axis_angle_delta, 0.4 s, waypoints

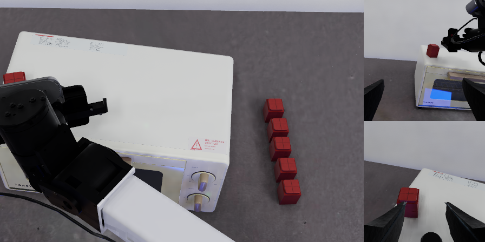R 478 117 271, 90 24 -38, 25 -97 0, 48. L 244 265 273, 97 -23 -4, -22 -95 20, 93. Camera -2 -6 921, 55 -10 -83, -5 -99 9

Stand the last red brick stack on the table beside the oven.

right position: 0.7 2.8 0.0; rotation: 0.08 -0.89 0.44 0.7; gripper: 4.8
left position: 0.0 0.0 0.0
